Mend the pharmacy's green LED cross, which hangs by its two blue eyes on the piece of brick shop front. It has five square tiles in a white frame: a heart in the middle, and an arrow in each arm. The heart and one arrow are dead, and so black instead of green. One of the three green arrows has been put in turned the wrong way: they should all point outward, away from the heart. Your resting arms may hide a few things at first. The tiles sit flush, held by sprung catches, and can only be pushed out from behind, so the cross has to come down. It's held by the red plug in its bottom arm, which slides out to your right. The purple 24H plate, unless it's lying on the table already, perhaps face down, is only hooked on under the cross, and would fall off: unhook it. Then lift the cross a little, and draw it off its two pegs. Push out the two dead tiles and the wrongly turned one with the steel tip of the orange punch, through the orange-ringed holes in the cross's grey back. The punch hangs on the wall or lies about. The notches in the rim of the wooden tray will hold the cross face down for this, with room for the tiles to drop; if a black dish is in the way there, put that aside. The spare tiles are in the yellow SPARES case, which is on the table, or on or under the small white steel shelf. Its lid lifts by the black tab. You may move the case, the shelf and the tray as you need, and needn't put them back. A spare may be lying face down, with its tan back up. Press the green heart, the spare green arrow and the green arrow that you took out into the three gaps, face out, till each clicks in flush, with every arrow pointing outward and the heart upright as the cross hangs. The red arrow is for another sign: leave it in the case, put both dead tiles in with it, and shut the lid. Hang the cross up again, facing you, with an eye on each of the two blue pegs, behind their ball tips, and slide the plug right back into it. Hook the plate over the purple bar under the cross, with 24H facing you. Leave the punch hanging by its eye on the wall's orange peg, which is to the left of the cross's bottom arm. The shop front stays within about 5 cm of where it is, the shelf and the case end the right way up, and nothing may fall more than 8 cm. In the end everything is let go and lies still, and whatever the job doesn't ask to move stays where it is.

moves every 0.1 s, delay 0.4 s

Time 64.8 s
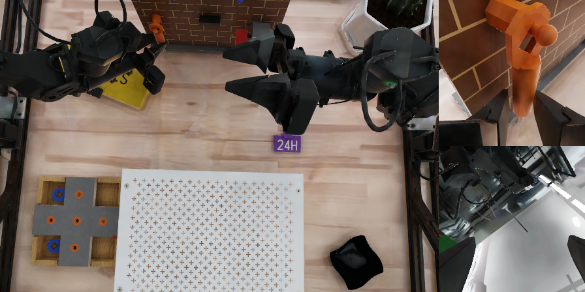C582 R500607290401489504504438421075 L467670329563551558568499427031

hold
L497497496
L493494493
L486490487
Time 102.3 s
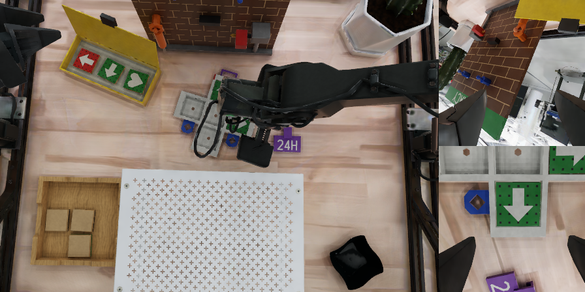C582 R518671287480598505527501596075 L435628313568558544430537561053

R515479495500499507500 L502561504487497527500
R510487498500499504500 L502552504489497523500
R505495499 L501534503493498515500
R502498500 L501521502496499509500
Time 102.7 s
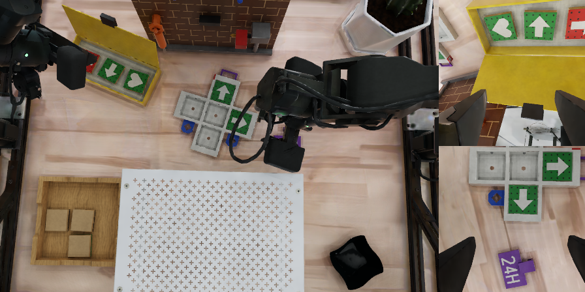C582 R524655283460592505524505597075 L436657315534590529415516550053

L501509501498500504500
L500503501
hold
hold
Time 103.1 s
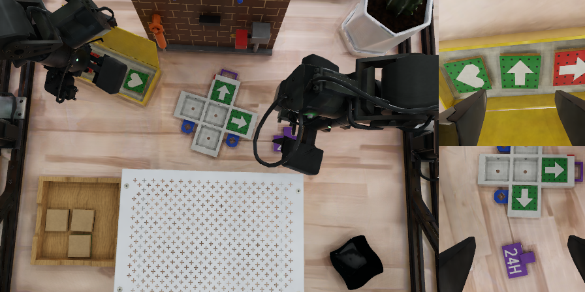C582 R527652282457590505523506597075 L436673316510598519412500547053

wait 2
L501504501
L502509502
L502516502
L502519503
L501518504
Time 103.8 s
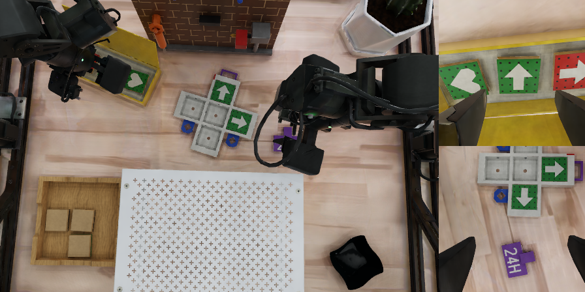C582 R527652282457590505523506597075 L436674316509598519411499546053

L502516503
L501513502
L501510502
L500506500500499500494
